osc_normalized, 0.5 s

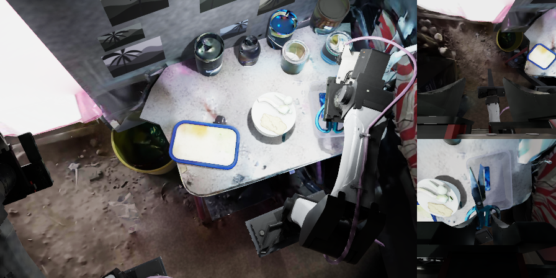R 200 -403 134, 30 -19 -93, -45 -89 4, 31. L 273 276 311, 49 0 -87, -1 -100 -1, 87. Camera 48 -14 1051, 22 -9 -97, -37 -93 0

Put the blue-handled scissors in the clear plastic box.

[0.027, -0.159, -0.125, -0.010, -0.041, -0.131, 1.00, 0.000, 0.000, 0.000, 0.000, 0.000, 0.000, -1.00]
